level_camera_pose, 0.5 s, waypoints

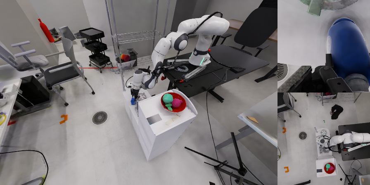R -49 877 713, -14 99 -10, 59 0 -81, 44. Camera 951, 0 73 68, 100 0 0
R488719428486599490559500419044

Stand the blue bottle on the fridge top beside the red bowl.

R492673427486599490559500419004
